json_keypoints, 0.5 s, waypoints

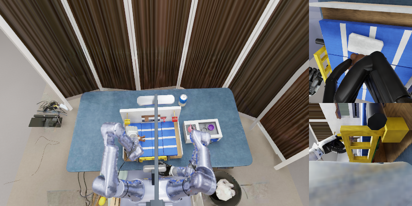R 186 -18 100, 73 69 0, 0 0 -100, 60, tips -22 84 133, -33 133 147, -31 77 88, -46 80 76, -61 81 63. L 344 140 161, -18 -24 -95, 98 7 -21, 30, tips 19 92 116, 42 119 139, 32 81 73, 48 82 65, 64 82 55. Camera -92 9 1389, 51 -2 -86, -3 -100 0
{"right": {"points": [99.1, -100.7, 99.8, 186.0, -18.1, 140.1, 186.1, -18.0, 59.8], "thumb": [-21.6, 84.5, 133.2], "index": [-32.9, 133.4, 146.8], "middle": [-30.9, 77.4, 88.1], "ring": [-46.2, 79.6, 75.6], "little": [-61.2, 81.2, 63.5]}, "left": {"points": [366.1, 168.7, 275.4, 368.7, 142.2, 155.7, 319.5, 138.6, 166.0], "thumb": [19.1, 91.9, 116.4], "index": [41.6, 119.3, 138.8], "middle": [31.9, 81.3, 73.4], "ring": [48.4, 82.0, 65.2], "little": [64.3, 82.1, 55.4]}}

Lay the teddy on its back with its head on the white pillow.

{"right": {"points": [98.8, -100.4, 99.8, 185.9, -17.9, 143.9, 186.0, -17.9, 55.9], "thumb": [-21.4, 85.1, 132.6], "index": [-32.9, 133.2, 146.8], "middle": [-30.8, 77.5, 88.0], "little": [-61.1, 81.3, 63.4]}, "left": {"points": [364.3, 160.1, 249.1, 372.1, 134.4, 128.3, 313.0, 129.7, 140.7], "index": [41.6, 119.2, 138.8], "middle": [31.8, 81.4, 73.3]}}
